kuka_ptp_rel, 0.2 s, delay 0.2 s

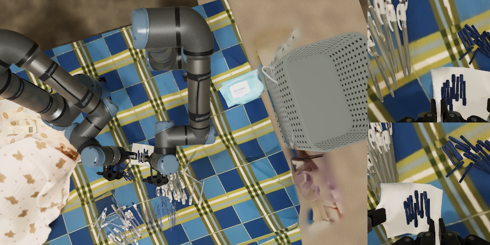R joints -58 -71 -145 -40 100 56, 331 -146 107, 10 28 -96, -37 -88 -30, 9. L joints -104 -94 -122 -57 73 6, 373 -62 106, -10 -28 -96, -34 -89 29, 8. Camera 333 95 1493, -5 2 -100, 29 96 0

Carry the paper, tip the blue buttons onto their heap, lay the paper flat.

R: PTP_REL {A1 -2.63, A2 -1.17, A3 0.92, A4 -0.54, A5 0.75, A6 -3.59}
R: GRIP(0.2)
L: PTP_REL {A1 -1.00, A2 -1.10, A3 1.07, A4 0.62, A5 -0.01, A6 -2.06}
L: GRIP(0.2)
